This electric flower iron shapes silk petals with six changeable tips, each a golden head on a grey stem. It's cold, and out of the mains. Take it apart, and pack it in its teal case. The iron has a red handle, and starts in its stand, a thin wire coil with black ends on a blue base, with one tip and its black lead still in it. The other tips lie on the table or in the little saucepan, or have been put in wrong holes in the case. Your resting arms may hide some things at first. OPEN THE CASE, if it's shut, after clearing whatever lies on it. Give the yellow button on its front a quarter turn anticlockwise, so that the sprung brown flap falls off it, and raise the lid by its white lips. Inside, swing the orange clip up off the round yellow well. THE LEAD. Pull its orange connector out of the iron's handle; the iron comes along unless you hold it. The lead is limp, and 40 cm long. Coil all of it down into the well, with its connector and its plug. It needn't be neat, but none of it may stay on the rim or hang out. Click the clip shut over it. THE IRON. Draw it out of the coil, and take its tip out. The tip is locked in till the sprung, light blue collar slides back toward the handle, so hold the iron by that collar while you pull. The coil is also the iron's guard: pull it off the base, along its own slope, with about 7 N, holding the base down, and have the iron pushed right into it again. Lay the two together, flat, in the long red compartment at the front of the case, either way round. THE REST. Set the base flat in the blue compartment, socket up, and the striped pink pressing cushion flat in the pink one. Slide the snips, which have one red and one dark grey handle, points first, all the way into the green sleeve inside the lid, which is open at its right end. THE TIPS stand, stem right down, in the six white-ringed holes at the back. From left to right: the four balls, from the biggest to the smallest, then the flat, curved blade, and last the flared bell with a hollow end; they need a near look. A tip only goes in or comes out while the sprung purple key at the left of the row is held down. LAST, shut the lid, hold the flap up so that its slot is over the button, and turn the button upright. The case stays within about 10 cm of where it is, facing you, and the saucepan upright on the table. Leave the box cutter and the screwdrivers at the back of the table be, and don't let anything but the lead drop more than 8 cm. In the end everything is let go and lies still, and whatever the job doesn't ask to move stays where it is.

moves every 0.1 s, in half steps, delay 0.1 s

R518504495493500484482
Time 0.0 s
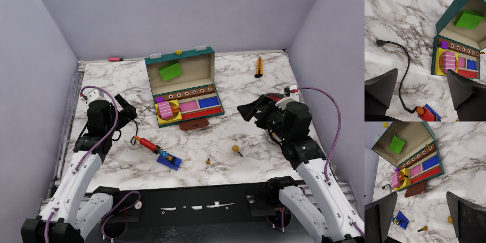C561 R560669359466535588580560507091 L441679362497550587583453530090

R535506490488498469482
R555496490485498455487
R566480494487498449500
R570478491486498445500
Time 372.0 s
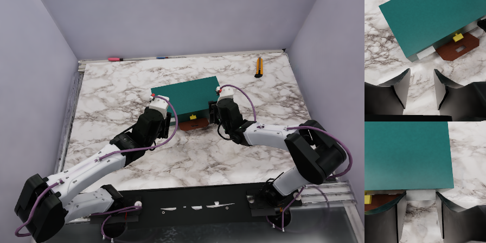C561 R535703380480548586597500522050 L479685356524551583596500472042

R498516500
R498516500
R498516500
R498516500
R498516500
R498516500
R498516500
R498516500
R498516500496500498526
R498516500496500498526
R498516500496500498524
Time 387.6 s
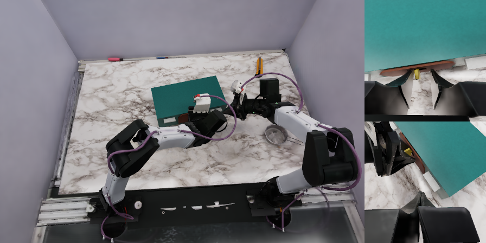C561 R541692372414542530532500595000 L511706375489543590599507509030

L493504446498494496500
L485496421492504499500
L476478403488514501500
L478458411488518501500
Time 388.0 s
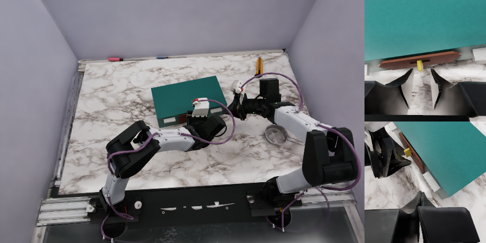C561 R541692372414542530532500595000 L509710370488545588599508509030

L477432423490518495500
L471434430490518495500
L463454428488518499500
L459458422486520501510
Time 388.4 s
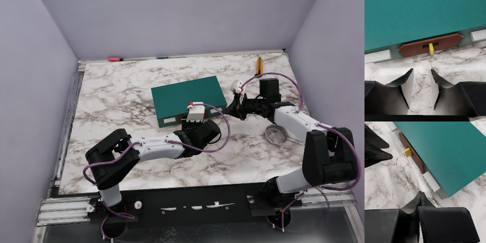C561 R541692372414542530532500595000 L505701361495547588600505503030

L459456422486520501510
L462450432492518497507
L468444442496514494500
L481462457498510496500
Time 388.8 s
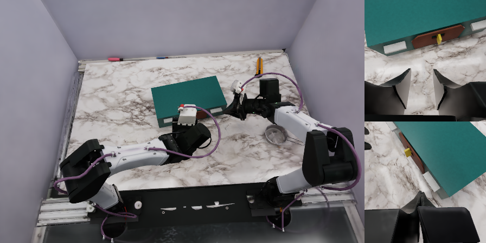C561 R541692372414542530532500595000 L499694353502549587600501497039

L490484467496508500500
L492506472492508507500
L490510477492506507500
L494506476492506507500
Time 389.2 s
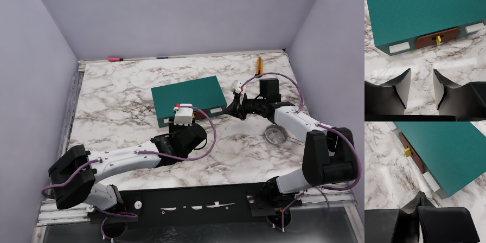C561 R541692372414542530533500595000 L498690351505548588600499495039

L495506478494506504500
L497504480494506504500
L497500486
L500496494
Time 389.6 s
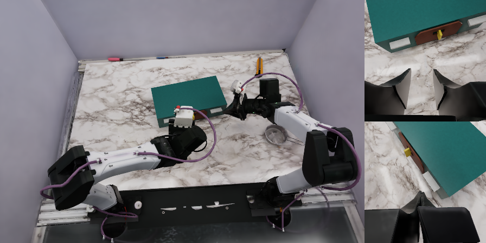C561 R541692372414542530533499595000 L497691349505550586600501493039

L500496498
hold
hold
L502496502
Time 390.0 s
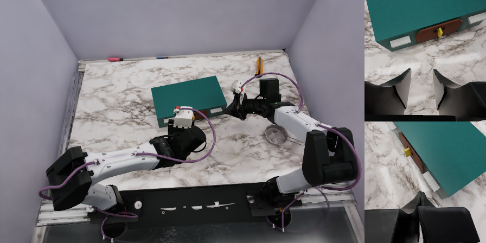C561 R541692372414542530533499595000 L497691348506551586600502492039

L502496502
L502496502
L502496502
L502496502
L502496502
L502496502
R507494482498498500540 L502496502
R512490469496496500540 L502496502
R515488457496496500532 L502496502
R515480455496494500500
R509480459498494502500
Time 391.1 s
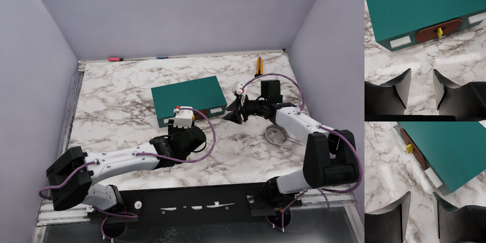C561 R543693370415544529533501594040 L497691348506551586600502492039

R512472461500496504500
R519466461502498504500
R516468465
R506474474502496504500
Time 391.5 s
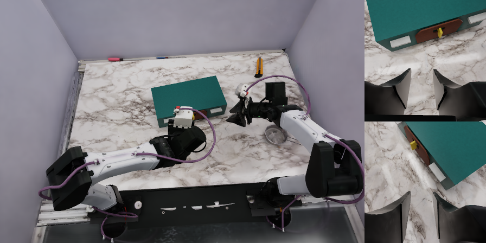C561 R546690366416545531534500594040 L497691348506551586600502492039

R497488478500494504500
R495494482498494504500
R495494484498494504500
R493492484498494506500
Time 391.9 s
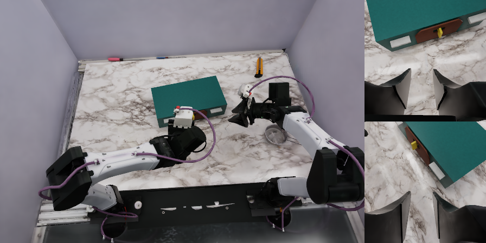C561 R547688365416544531535499594040 L497691348506551586600502492039

R495492488500494504500
R495492490
R498494494
R500496498
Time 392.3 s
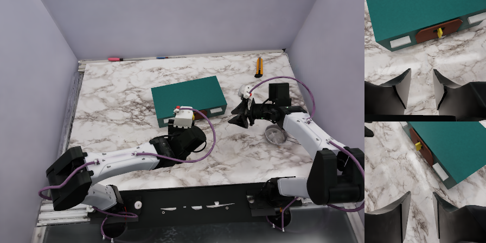C561 R546688363415543529532500595040 L497691348506551586600502492039

hold
hold
hold
hold
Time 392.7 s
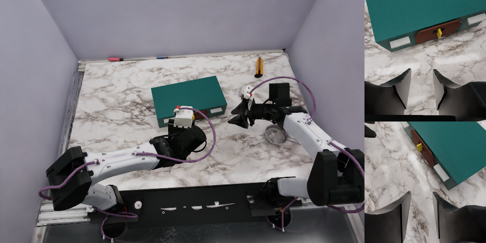C561 R546687363414543529532499595040 L497690348506551586600501492039

hold
hold
hold
hold
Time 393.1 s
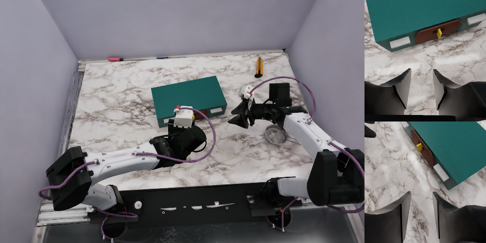C561 R546687363414543529532499595040 L497690348506551586600501492039

hold
hold
hold
hold
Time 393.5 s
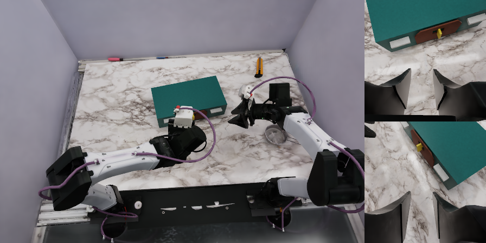C561 R546687363414543529532499595040 L497690348506551586600501492039

hold
hold
hold
hold
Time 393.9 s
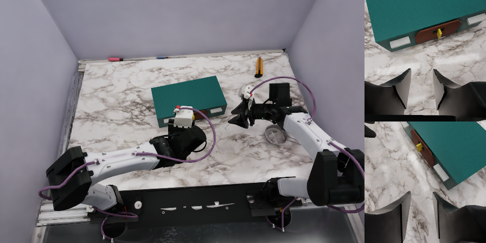C561 R546687363414543529532499595040 L497690348506551586600501492039

done
